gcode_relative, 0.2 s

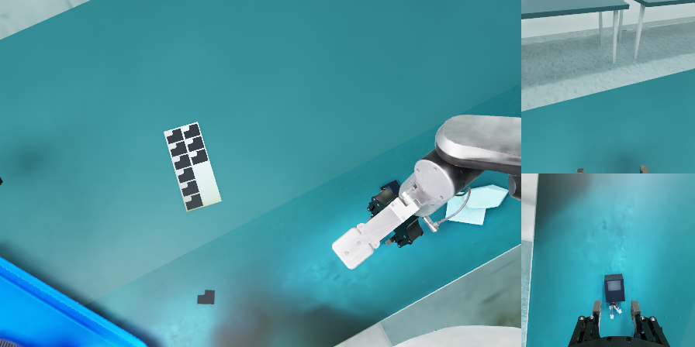R 253 -211 49, -4 19 -98, 98 20 0, 37. L 569 326 156, 79 -24 -57, -27 -96 2, 69. Camera 178 42 976, 25 -12 -96, -43 -90 0

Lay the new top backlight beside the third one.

T1 G91 G1 X-1.3 Y5.4 Z-0.9 A0.4 B-0.1 C0.8 S37.9
